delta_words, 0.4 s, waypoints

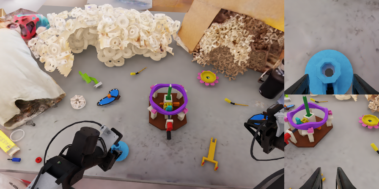R 357 556 318, -50 41 76, 84 0 55, 19. L -104 682 286, 45 72 53, 77 -1 -64, 52. Camera 752, 0 78 62, 100 0 0

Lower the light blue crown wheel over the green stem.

R right 0 tipaway 0 close 1 L right 4 down 2 away 8 tipaway 1 ccw 1 open 1
